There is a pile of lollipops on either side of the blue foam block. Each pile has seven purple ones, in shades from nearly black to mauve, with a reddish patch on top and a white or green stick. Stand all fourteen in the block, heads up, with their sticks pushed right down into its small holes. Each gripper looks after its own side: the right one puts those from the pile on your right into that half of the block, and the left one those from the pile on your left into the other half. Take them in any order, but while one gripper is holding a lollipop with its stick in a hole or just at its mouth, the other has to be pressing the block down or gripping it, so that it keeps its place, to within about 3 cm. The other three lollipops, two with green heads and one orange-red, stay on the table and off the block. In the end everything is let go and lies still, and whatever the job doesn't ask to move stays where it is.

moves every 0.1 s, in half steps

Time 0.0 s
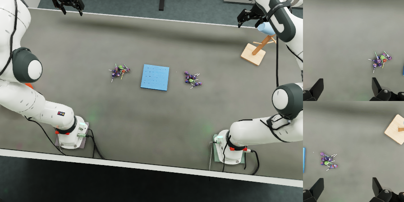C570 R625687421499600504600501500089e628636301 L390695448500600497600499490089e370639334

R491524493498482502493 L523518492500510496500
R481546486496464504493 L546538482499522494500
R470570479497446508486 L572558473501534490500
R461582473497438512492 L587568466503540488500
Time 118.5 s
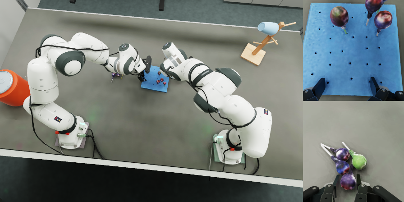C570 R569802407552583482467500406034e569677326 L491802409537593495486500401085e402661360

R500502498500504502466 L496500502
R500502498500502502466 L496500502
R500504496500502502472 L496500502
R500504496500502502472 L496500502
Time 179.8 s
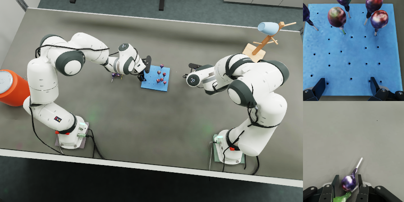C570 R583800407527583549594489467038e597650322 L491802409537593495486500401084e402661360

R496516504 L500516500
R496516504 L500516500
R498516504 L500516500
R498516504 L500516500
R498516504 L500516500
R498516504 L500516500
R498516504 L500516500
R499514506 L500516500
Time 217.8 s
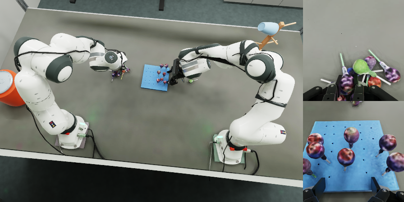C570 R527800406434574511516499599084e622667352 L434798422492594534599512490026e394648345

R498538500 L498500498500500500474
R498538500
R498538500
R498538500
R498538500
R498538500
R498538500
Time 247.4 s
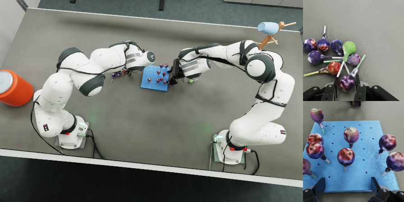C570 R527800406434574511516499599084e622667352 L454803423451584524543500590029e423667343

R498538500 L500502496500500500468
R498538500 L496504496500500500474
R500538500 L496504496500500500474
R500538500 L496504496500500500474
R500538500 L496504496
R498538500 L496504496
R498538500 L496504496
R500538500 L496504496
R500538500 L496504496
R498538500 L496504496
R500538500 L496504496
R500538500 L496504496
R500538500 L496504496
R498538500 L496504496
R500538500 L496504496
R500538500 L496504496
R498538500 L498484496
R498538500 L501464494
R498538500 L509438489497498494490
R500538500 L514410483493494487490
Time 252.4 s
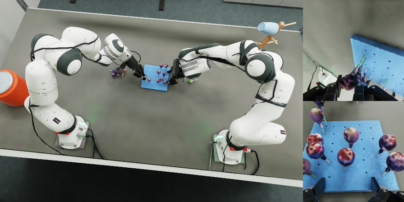C570 R527800406434574511516499599084e622667352 L489781394563558448520552583026e399658359

R500538500 L497498492
R500538500 L497500492
R500538500 L497500492
R500538500 L497502494
R500538500 L497502494
R500538500 L497502494
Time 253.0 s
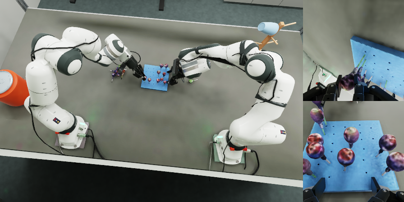C570 R527800406434574511516499599084e622667352 L489782393563558448520552583026e399658359

R500538500 L498502496
R500538500 L498502496
R500538500 L500502496
R500538500 L500502496
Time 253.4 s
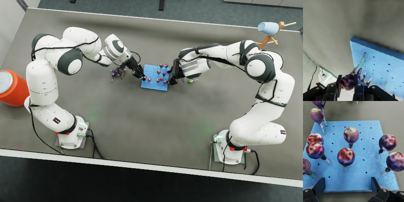C570 R527800406434574511516499599084e622667352 L489783393563558448521552583026e399659359

R500538500 L500502498
R500538500 L500502498
R500538500 L500502498
R500538500 L500502498
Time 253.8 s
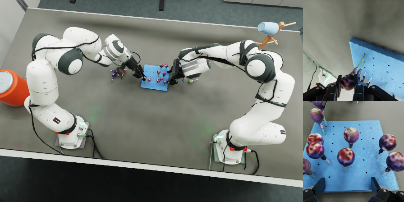C570 R527800406434574511516499599084e622667352 L489784393563558448521552583026e400659360

R500538500 L500504498
R500538500 L502504498
R500538500 L502506498
R500538500 L502508498
R500538500 L500508496
R500538500 L500508496
R500538500 L500508496
R500538500 L500508496
R500538500 L500508496
R500538500 L500508496
R500538500 L500508496
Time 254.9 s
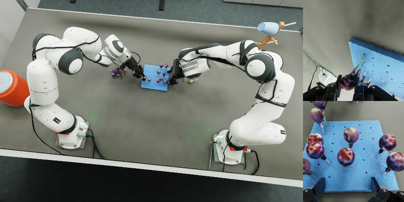C570 R527800406434574511516499599084e622667352 L489784394564557447521553582026e400659360

R500538500 L500508496
R500538500 L500508496
R500538500 L500508496
R500538500 L500508496
R500538500 L501508494496498502490
R500538500 L501508494494496505490
R500538500 L501508494493496507490
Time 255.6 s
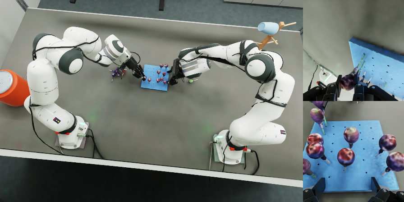C570 R527800406434574511516499599084e622667352 L489784394564556447521553582026e399660361

R500538500 L501508494491494509490
R500538500 L501508492491492511490
R500538500 L501508492489492511490
R500538500 L499508492495498507490
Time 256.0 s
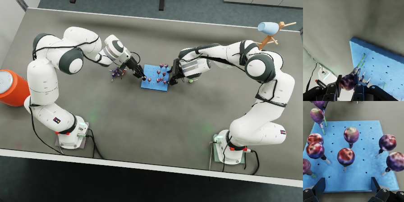C570 R527800406434574511516499599084e622667352 L489784394564556447518555581026e400660361

R500538500 L499510490502504502490
R500538500 L499510490508508497490
R500538500 L499510490511512493490
R500538500 L497510492504506500490
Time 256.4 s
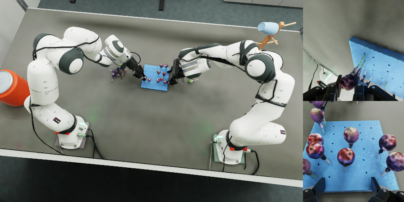C570 R527800406434574511516499599084e622667352 L489784393564555447522553582026e400660361

R500538500 L497510494497498506490
R500538500 L496510496491492511490
R500538500 L498510496485488515490
R500538500 L495510494491494511490
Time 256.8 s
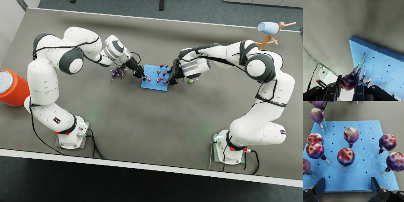C570 R527800406434574511516499599084e622667352 L490784394565555447520555581026e400660361

R500538500 L495510492500502504490
R500538500 L495510492506506499490
R500538500 L495510492512510495490
R500538500 L493510493510510497490
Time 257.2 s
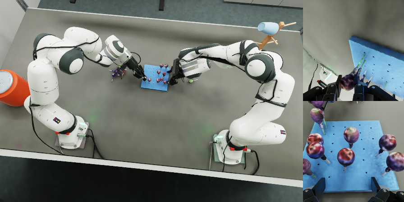C570 R527800406434574511516499599084e622667352 L490784393565555447522553582026e400660361

R500538500 L493510495508506499490
R500538500 L493510495504504502490
R500538500 L494510497
R500538500 L494510497
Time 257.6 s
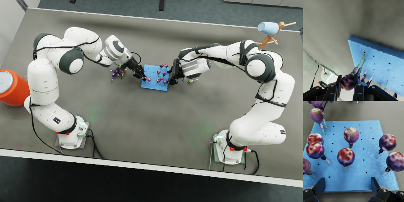C570 R527800406434574511516499599084e622667352 L490784393565555447524551582026e400660361

R500538500 L494510497
R500538500 L494510497
R500538500 L494510497
R500538500 L492494497500500504490
R500538500 L490480499499500506490
R500538500 L490468499499498506490
R500538500 L488458501497498508490
R500538500 L488458501497498508490
R500538500 L488460499497498508490
R500538500 L486468495497500508490
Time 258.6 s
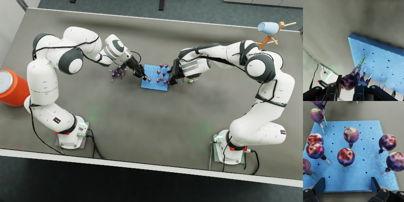C570 R527800406434574511516499599084e622667352 L490782394565555447523552582026e399660360

R500538500 L485478493497500506490
R500538500 L485484493497500506490
R500538500 L485488493497500506490
R500538500 L485492493497500506490
R500538500 L485494493497500506490
R500538500 L485496493499500506490
R500538500 L487498493499500506490
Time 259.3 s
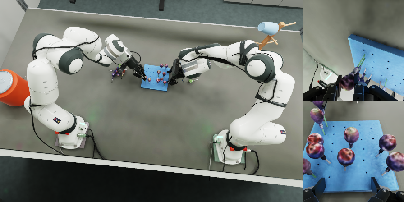C570 R527800406434574511516499599084e622667352 L490783394565555447523552582026e399660361

R500538500 L487498493499500506490
R500538500 L487498495499500506490
R500538500 L487498495
R500538500 L489498495
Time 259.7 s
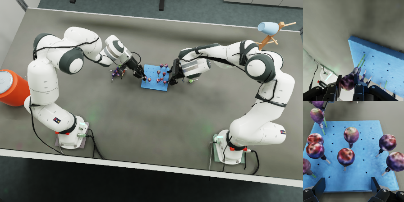C570 R527800406434574511516499599084e622667352 L490784394565555447523553582026e400660361

R500538500 L490498497
R500538500 L490498497
R500538500 L490500497
R500538500 L490502497
R500538500 L490504497
R500538500 L490506497
R500538500 L490508497
R500538500 L490510497
R500538500 L490510497
R500538500 L490510497
R500538500 L490510497
R500538500 L490510497
R500538500 L490510497
R500538500 L490510497
R500538500 L490510497
R500538500 L490510497
R500538500 L488494497
R500538500 L486480495
R500538500 L486468495
R500538500 L484458496
R500538500 L484458496
R500538500 L484458496
R500538500 L483468492
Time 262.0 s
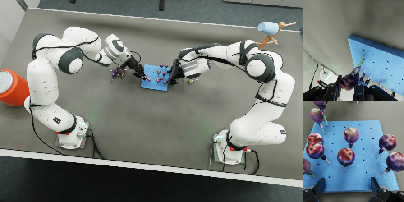C570 R527800406434574511516499599084e622667352 L490782394565555447522552582026e399660361

R500538500 L483476490
R500538500 L485484489
R500538500 L485490489
R500538500 L487492489
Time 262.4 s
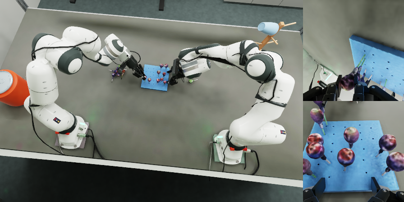C570 R527800406434574511516499599084e622667352 L489782394564556447522553582026e399659360

R500538498 L487494491
R500538500 L489496493
R500538500 L489498493
R500538500 L491498495
